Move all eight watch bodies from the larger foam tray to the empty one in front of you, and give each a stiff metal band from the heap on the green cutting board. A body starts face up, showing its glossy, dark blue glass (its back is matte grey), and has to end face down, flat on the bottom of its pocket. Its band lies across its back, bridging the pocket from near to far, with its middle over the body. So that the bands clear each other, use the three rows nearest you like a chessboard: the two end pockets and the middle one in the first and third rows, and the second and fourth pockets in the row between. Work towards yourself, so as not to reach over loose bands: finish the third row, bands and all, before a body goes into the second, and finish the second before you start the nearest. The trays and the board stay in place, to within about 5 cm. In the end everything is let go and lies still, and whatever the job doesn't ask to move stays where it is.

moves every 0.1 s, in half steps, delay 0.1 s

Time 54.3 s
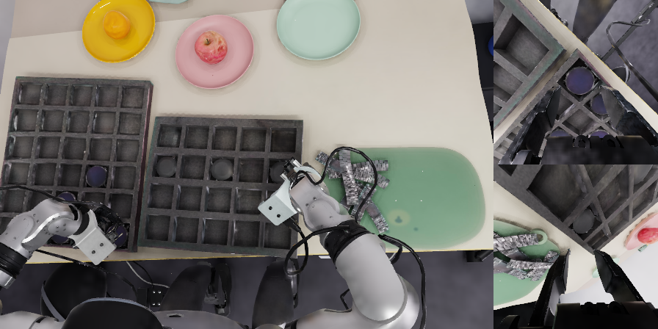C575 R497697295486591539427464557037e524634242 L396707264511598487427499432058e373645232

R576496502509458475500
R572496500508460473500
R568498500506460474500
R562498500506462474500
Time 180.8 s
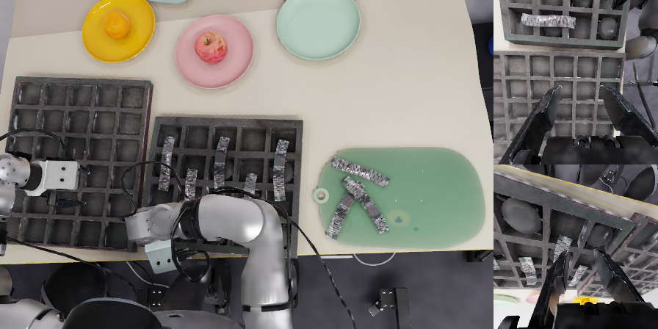C575 R433702272491599511401493484037e482647267 L389688286534594499500499400058e376644241

R567488514494546504500
R571488516494546504500
R573488516494544504500
R547490511496528502500
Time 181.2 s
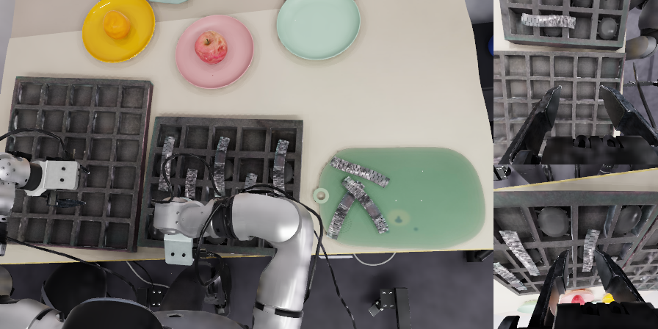C575 R446701275492599509401491513037e494647266 L389688286534594499500499400058e376644241

R549490511496528502500
R557492515496532502500
R553492515496530502500e543484483
R553492513496528502500e541484482
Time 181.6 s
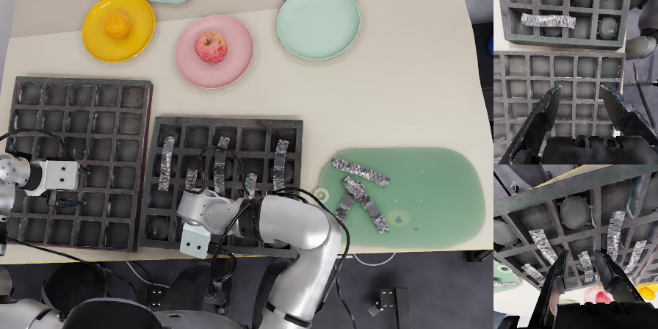C575 R457700278493599508406491533037e504646263 L389688286534594499500499400058e376644241

R563494514496530502500
R559494517496528500500
R557496515496528500500
R563496516496532500500
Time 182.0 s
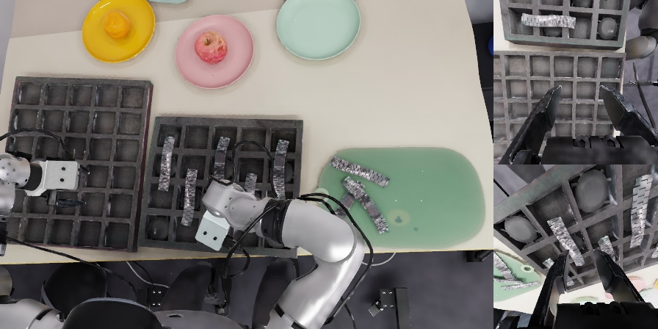C575 R466700280494600507412492546037e511644259 L389688286534594499500499400058e376644241

R563496518498532502500
R559496519496530502500
R565496522496532502500
R559494521498530502500
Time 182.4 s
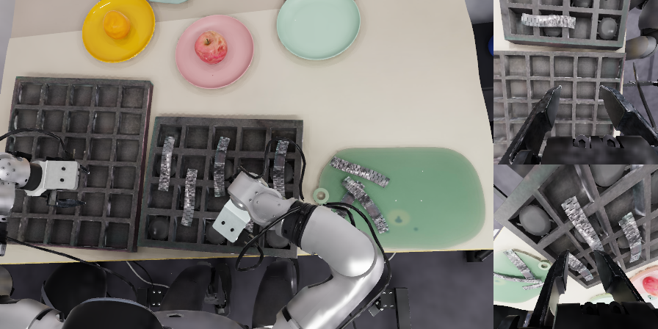C575 R478700283495600505424493565037e516644254 L389688286534594499500499400058e376644241

R561494521498530502500
R565496522498532502500
R561496521498530502500
R561496521498532502500
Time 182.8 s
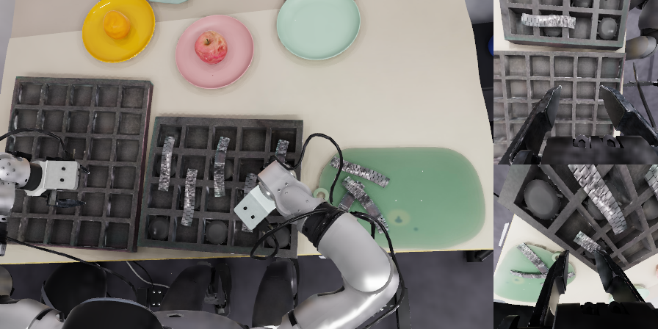C575 R490700286496600504437494578037e520643250 L389688286534594499500499400058e376644241

R567496522496536500500
R559496521498532500500
R561496521498532500500
R569498520496538500500
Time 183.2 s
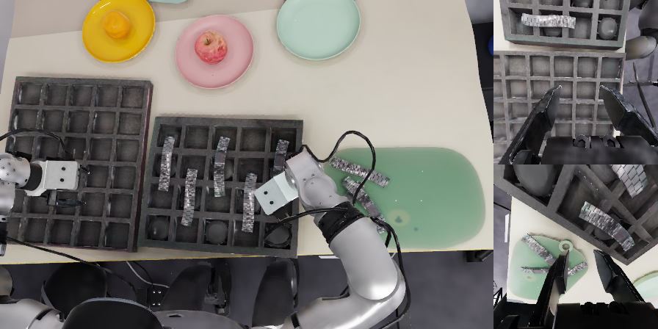C575 R500701289497600504452495588037e522644248 L389688286534594499500499400058e376644241

R557496517496532500500
R559498517498534500500
R565500516496538500500
R575502520496548500500
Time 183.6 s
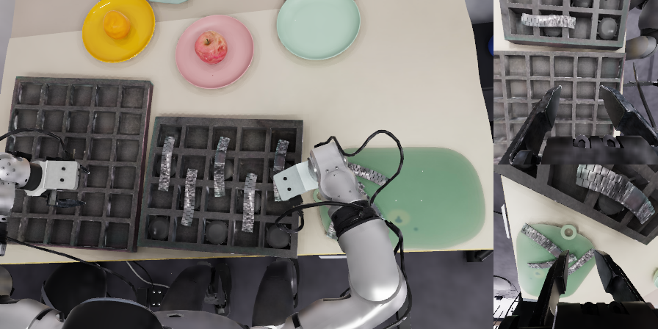C575 R510701292498600502472497596037e522644248 L389688286534594499500499400058e376644241

R573500520496550500500
R565502518496550500500
R561502515496550500500
R541500510498534500500
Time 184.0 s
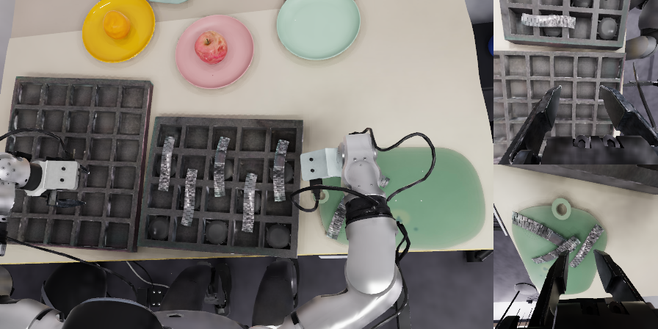C575 R521702296498600500499500600037e521646250 L389688286534594499500499400058e376644241

R537500508498534498500
R532500506498536498500
R526500504498532500500
R524500503498536500500
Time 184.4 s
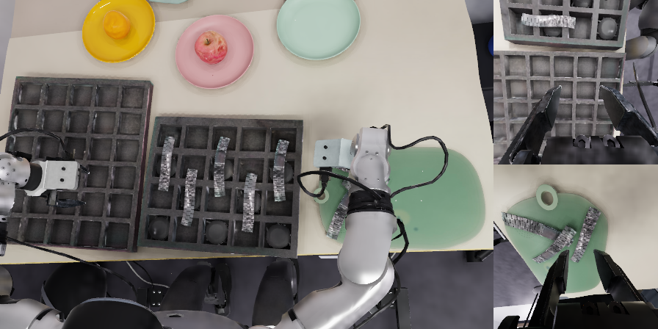C575 R526703297500600500517500598037e519648253 L389688286534594499500499400058e376644241

R522504503498542498500
R516508503498536498500
R512510499498524500500
R508512500498514500500
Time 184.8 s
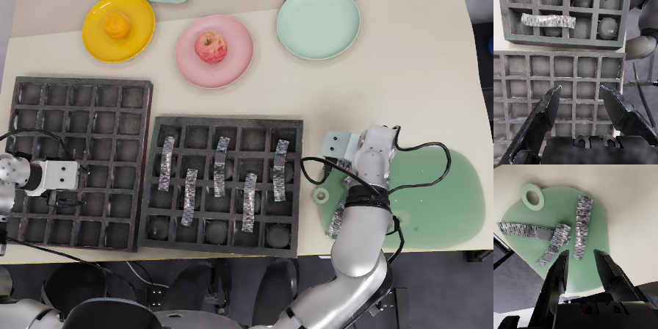C575 R529705298500600498535502594037e517650255 L389688286534594499500499400058e376644241

R506512500500512500500
R504512502500512500500
R504506500500510500500
R504502502500506500500
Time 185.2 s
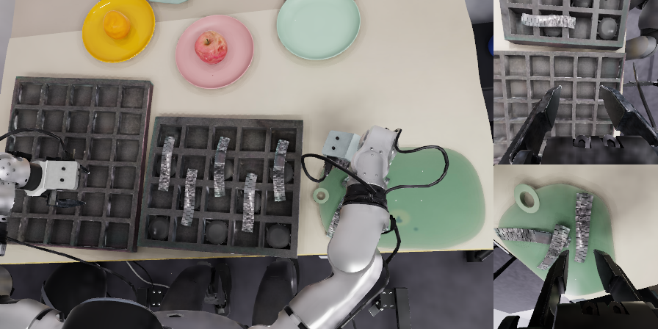C575 R529707298500600497540502592037e516652255 L389688286534594499500499400058e376644241

R506498500
R506496500
R504496500
R504496500
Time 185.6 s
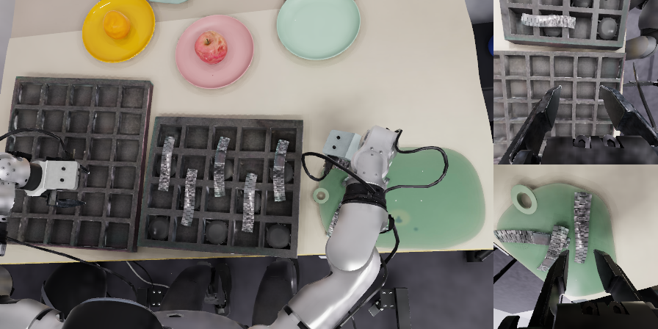C575 R529707298500600497541502591037e515652256 L389688286534594499500499400058e376644241

R504496500
hold
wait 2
R484494509502500500492
R467492516500500500492
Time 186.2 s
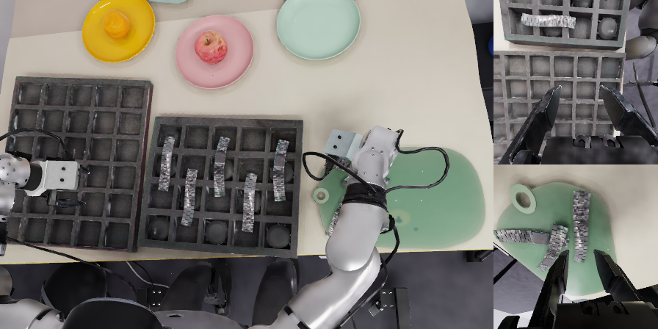C575 R529707298500600498541502591034e515652256 L389688286534594499500499400058e376644241

R469508514500500500495
R480526507
R494536500
R498542500
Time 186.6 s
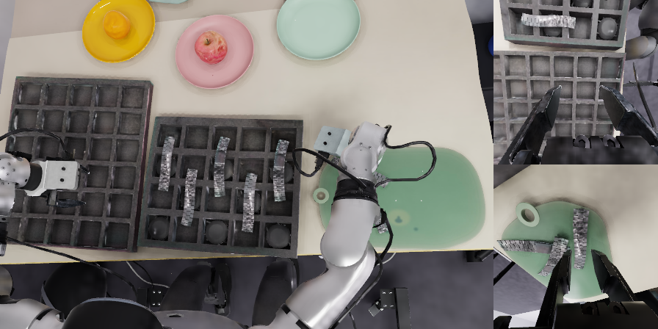C575 R525709300500600498541502591029e513653257 L389688286534594499500499400058e376644241

R498534500
R498524502
R500514500
R498510498
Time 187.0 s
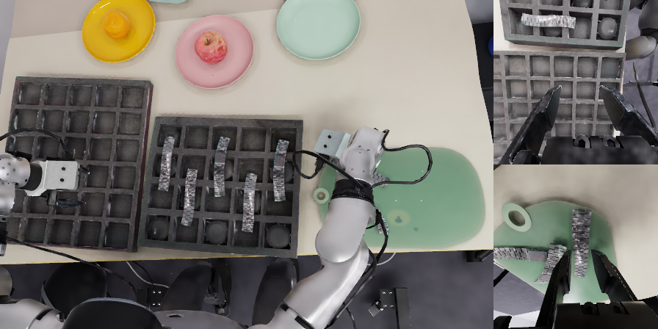C575 R525713300500600498542502591029e512656258 L389688286534594499500499400058e376644241

R498506498500500500480
R498506498500500500480
R500506498498500500488
R498504498498500500489
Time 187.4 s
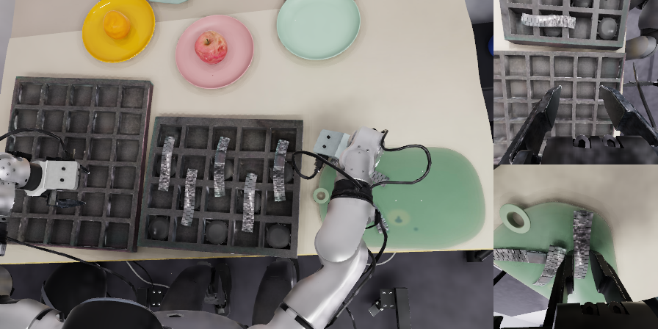C575 R525714300500600499541501591021e512656258 L389688286534594499500499400058e376644241

R500504496498500500489
R500482496
R498460498
R492454496500484500490
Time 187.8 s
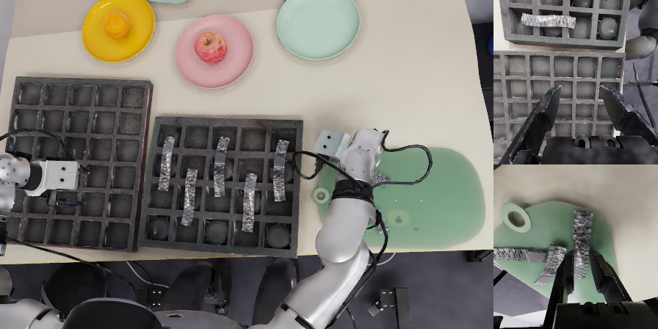C575 R525712299499600498541502591021e513654257 L389688286534594499500499400058e376644241

R484456499502466500490
R467466492500454498490
R451468491500450498490
R433470484502450500490
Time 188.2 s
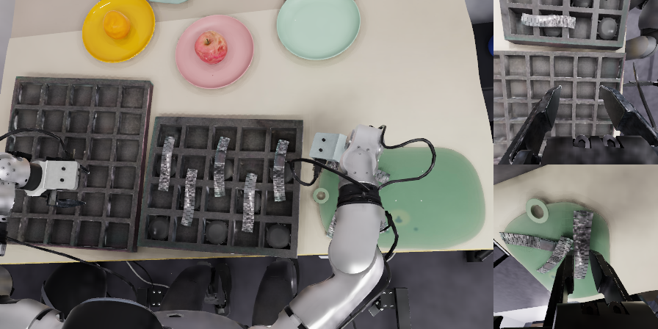C575 R521706298500600498521502598021e517649254 L389688286534594499500499400058e376644241

R425472480502452500490
R443480487502466500490
R441482489502470500490
R435482488504470500490
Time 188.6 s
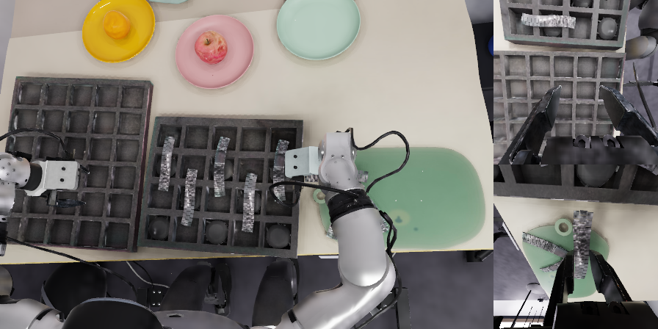C575 R511703294500600496499504600021e519646252 L389688286534594499500499400058e376644241

R431480486504468500490
R427482484504468500490
R425482484504470500490e487478511
R415482483504468502490e481478515
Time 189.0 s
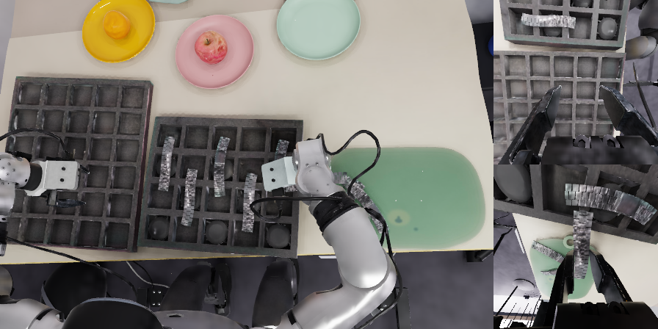C575 R499700290501600498480502598021e518643253 L389688286534594499500499400058e376644241

R413486477502468502490
R414490473500470502490
R415488477502470502490
R439488487502480502490
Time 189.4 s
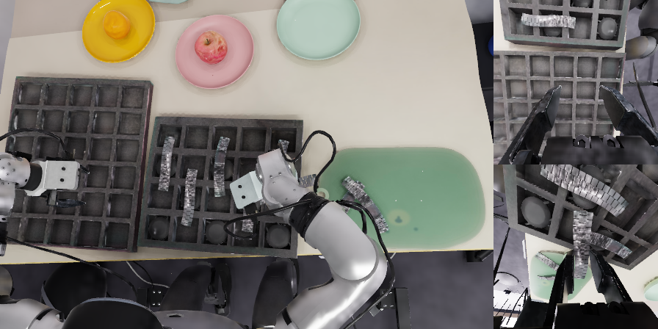C575 R485699285501600497462503592021e514641256 L389688286534594499500499400058e376644241

R437486490504480502490
R429484488504476502490
R413484481504470504490
R437488488504480504490
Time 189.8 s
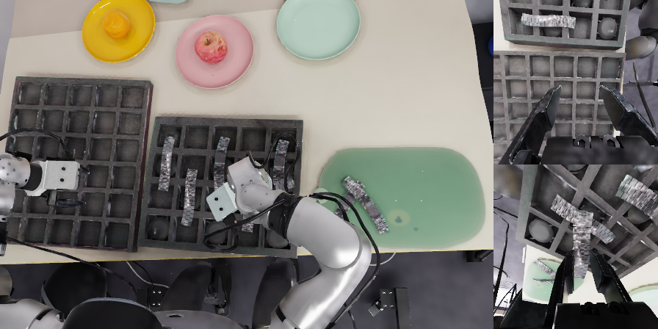C575 R474699282502600497449503586021e509641259 L389688286534594499500499400058e376644241

R437488488504480504490
R429486486504476502490
R413486481504472504490
R439488487502480504490
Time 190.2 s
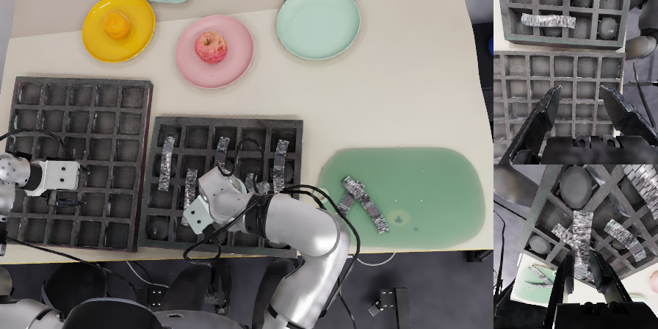C575 R463698279502600498438503578021e502641263 L389688286534594499500499400058e376644241

R439488487502480504490
R429488486504476504490
R411488481504470504490
R439488489502482504490
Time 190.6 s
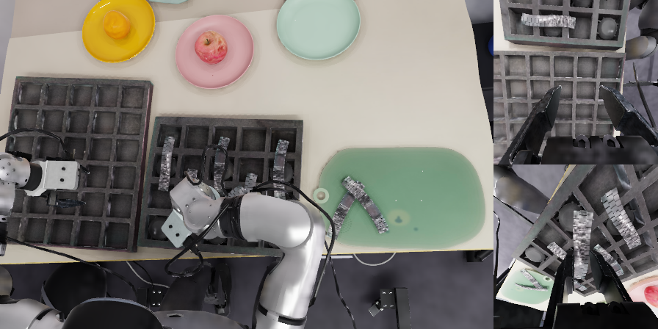C575 R452698274502600498427503568021e493641266 L389688286534594499500499400058e376644241

R439488489502480504490
R431490486502474504490e442488499
R417490481502468504490e432488498
R421494483502468502490
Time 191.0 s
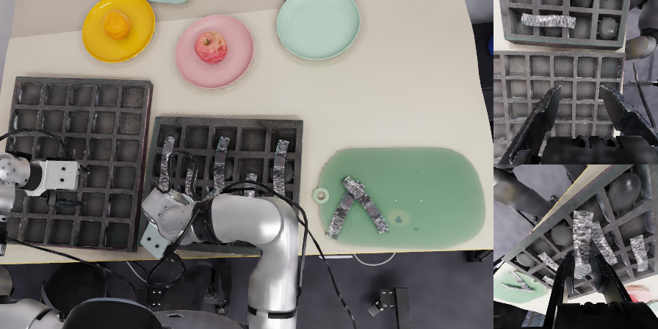C575 R441697272502600499418502557021e483641266 L389688286534594499500499400058e376644241

R419498479500464502490
R435496486502470504490
R441496491504470504490
R446496493504468504490
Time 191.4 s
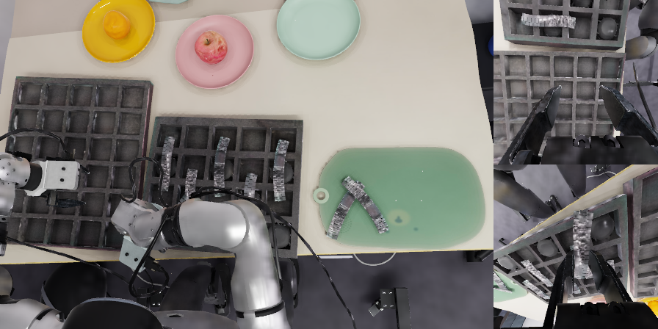C575 R430698268502600498409502542021e472641265 L389688286534594499500499400058e376644241

R447496491502468502490
R458496494502468502490
R464498496502468504490
R468498496502468504490
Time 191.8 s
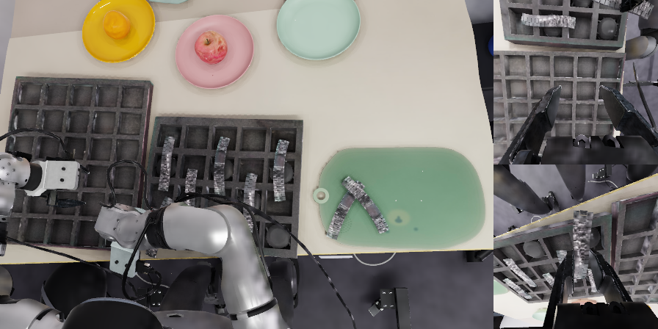C575 R422699266501600499402502520021e467642263 L389688286534594499500499400058e376644241

R480504499502478502490e481494491
R488508501502484502490e486494493
R492512500500490502490
R492514496498490502490
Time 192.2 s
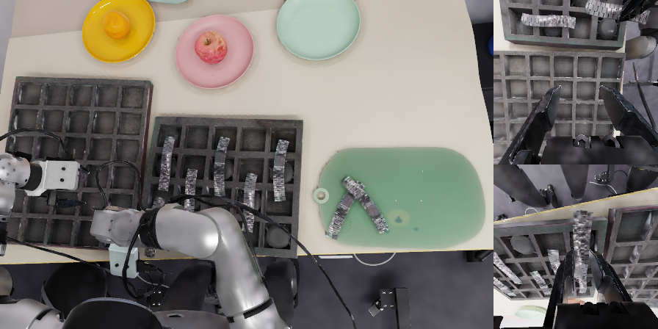C575 R421701266502600501401502512021e465643262 L389688286534594499500499400058e376644241

R492514496500490502490
R494510498500492500490
R494504500
R494500500
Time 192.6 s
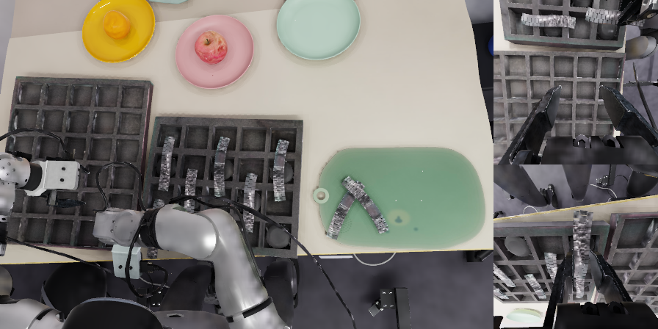C575 R421703265502600500400502507021e464644262 L389688286534594499500499400058e376644241

R496498500
R496498498
R496498498
R496498498
R496498498
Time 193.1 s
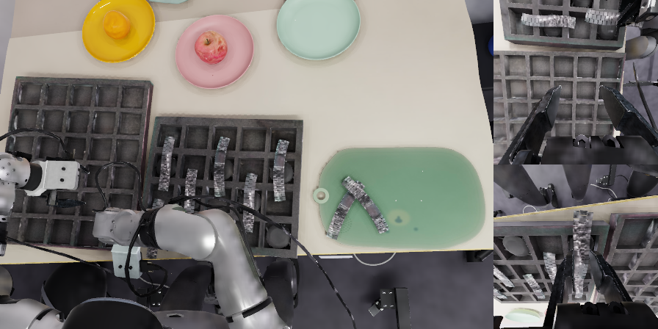C575 R420703266502600500400502507021e464644262 L389688286534594499500499400058e376644241

R496498498
hold
hold
hold
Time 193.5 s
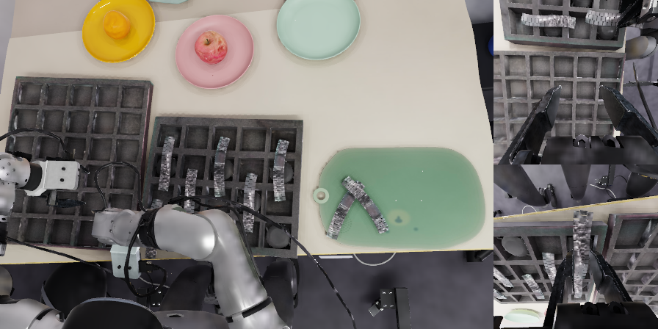C575 R420703265501600500400501507021e464644261 L389688286534594499500499400058e376644241

hold
R500512500
R502524500500496500490
R504526502
R504522504
R502514504
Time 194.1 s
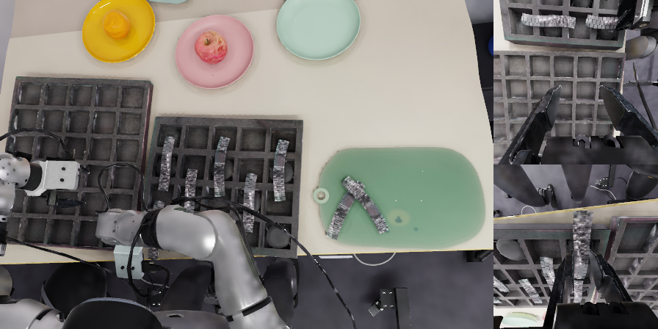C575 R420707265501600499400501505021e463646261 L389688286534594499500499400058e376644241

R502512504
R502506504
R502506502
R502504502502500500516
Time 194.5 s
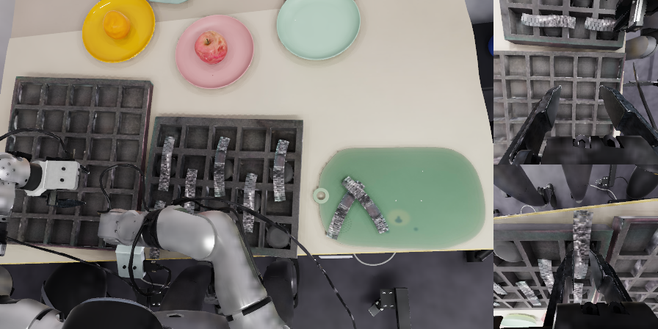C575 R420708265501600499400501505021e463647261 L389688286534594499500499400058e376644241

R502502500502500500516
R504502502502500500512
R504502502
R504500504
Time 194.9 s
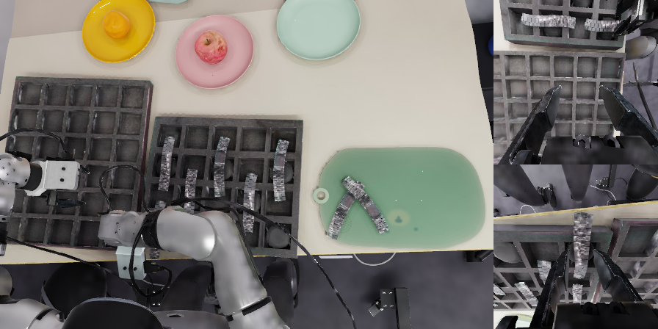C575 R420708265501600499400501504036e463647261 L389688286534594499500499400058e376644241

hold
hold
R502480502500504500500
R504460502500510500500
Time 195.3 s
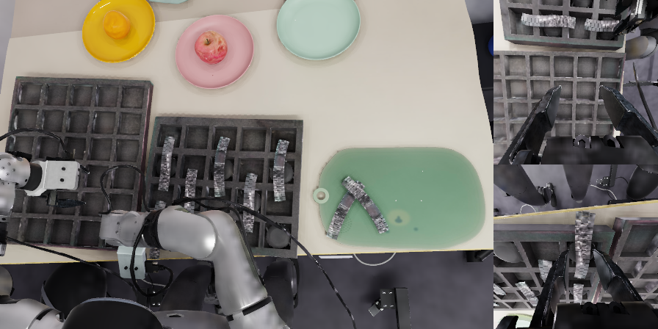C575 R421708266501600500400501505036e465646262 L389688286534594499500499400058e376644241

R528456504498522500500
R554464501496532500500
R556476501496530500500
R558482499498522500515
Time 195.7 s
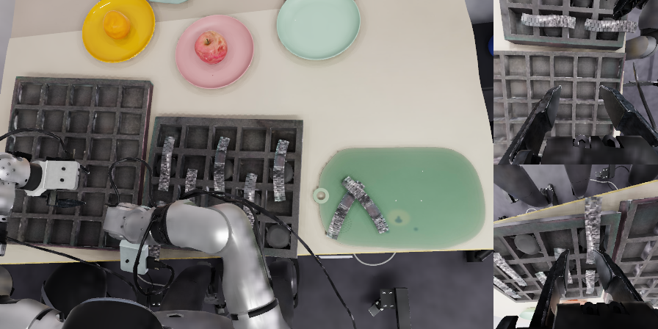C575 R430701268502600500403502523039e473641264 L389688286534594499500499400058e376644241

R564484500498518502515
R577484508500520502509
R552490499498512500500
R552496499498510498500
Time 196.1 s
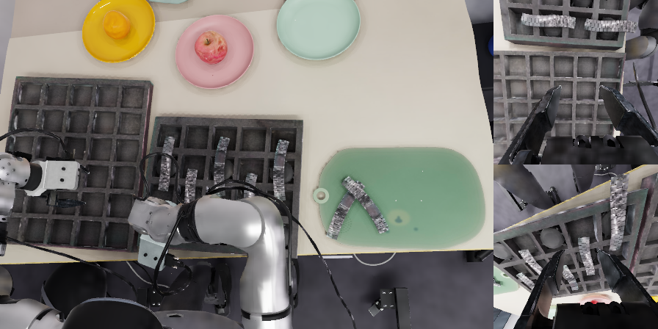C575 R440698270501600501406500534050e483637265 L389688286534594499500499400058e376644241

R562496502498512500500
R581492509498518500500
R554496499496510500500
R552498499496508498500
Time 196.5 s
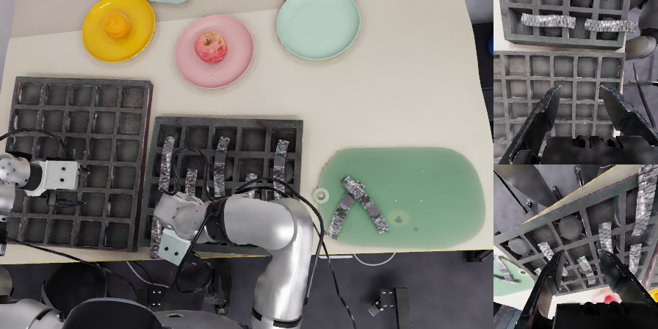C575 R452697272501600501409500542051e494635264 L389688286534594499500499400058e376644241

R562498502498510500500
R581496507498514500500e575504476
R554500501498508498500e551508483
R550498503498506498500
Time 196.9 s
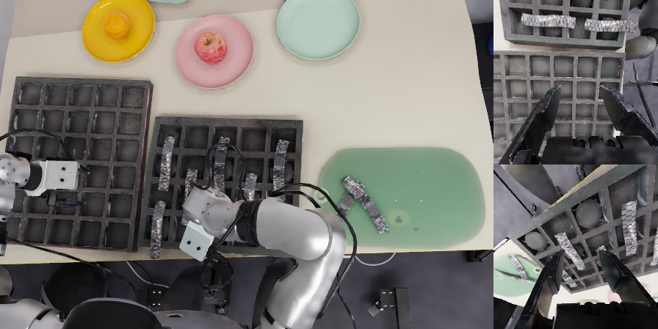C575 R464696274501600499414502551051e504635260 L389688286534594499500499400058e376644241

R557494509500506500500
R577494512500512502500
R552500501
R552500503498506498500
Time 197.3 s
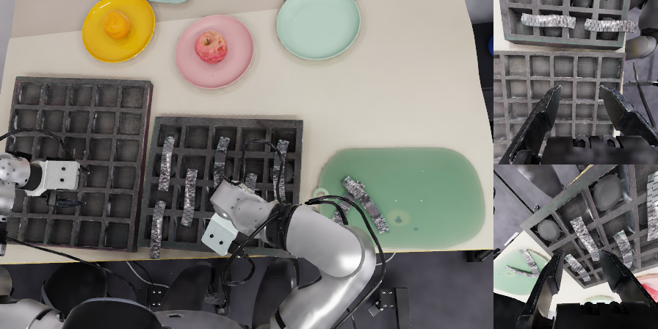C575 R475695276500600500418500557051e513635255 L389688286534594499500499400058e376644241

R560502507498508498500
R581500511498514500500
R556500507498508500500
R554500507498506498500
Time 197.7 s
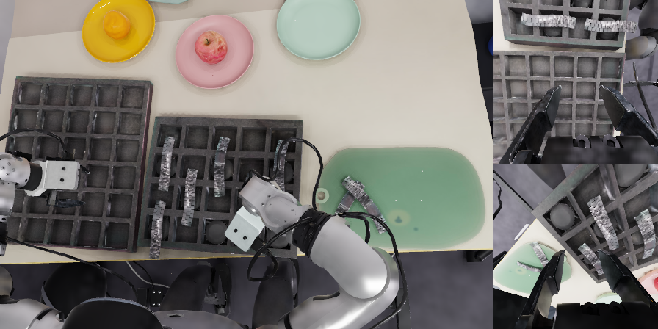C575 R486694277500600500422500562051e519635249 L389688286534594499500499400058e376644241

R563502508498510498500
R581502513498516500500
R556502507498510500500
R554502507498510500500
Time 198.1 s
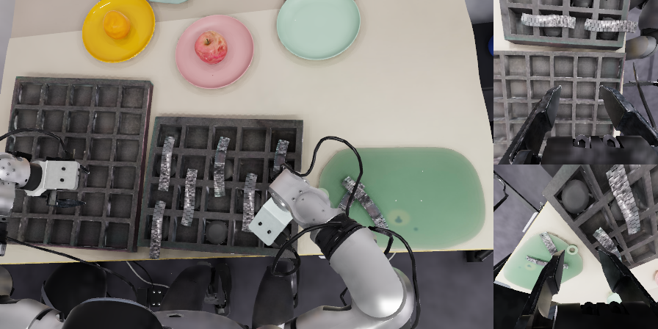C575 R497694279500600500427500568051e523636244 L389688286534594499500499400058e376644241

R565502508498512500500
R581502513498518500500
R557502509498512500500
R553502509498514500500
